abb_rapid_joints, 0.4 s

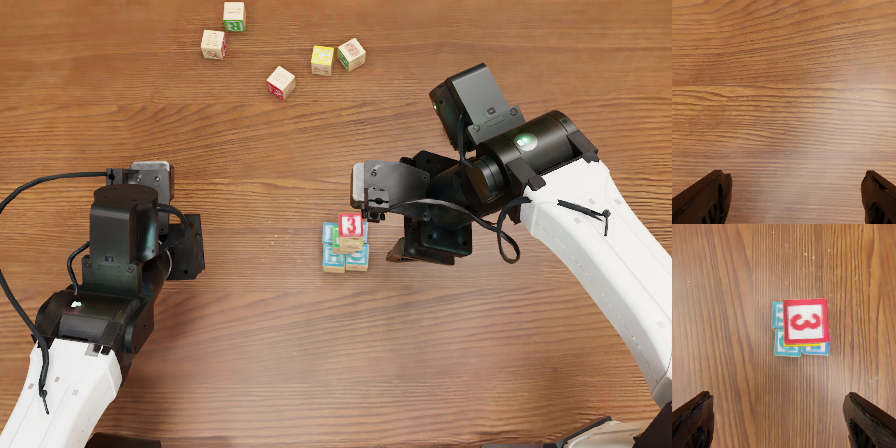R joints 24 91 74 -61 -27 -61, 268 -49 163, 0 49 -87, 100 -4 -2, 64. L joints -8 61 33 -22 -6 -7, 294 221 118, 65 0 -76, 0 -100 0, 58. Camera 33 25 893, 31 -1 -95, -2 -100 0
T_ROB_R: MoveAbsJ [23.5,90.6,74.0,-61.5,-27.0,-60.9], vmax, fine, tool0;
T_ROB_R: g_MoveTo 64.0;
T_ROB_L: MoveAbsJ [-8.4,61.3,33.3,-22.1,-6.2,-6.8], vmax, fine, tool0;
T_ROB_L: g_MoveTo 57.6;

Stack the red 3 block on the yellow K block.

T_ROB_R: MoveAbsJ [16.5,83.0,69.9,-67.7,-29.4,-70.9], vmax, fine, tool0;
T_ROB_R: g_MoveTo 69.6;
T_ROB_L: g_MoveTo 58.7;
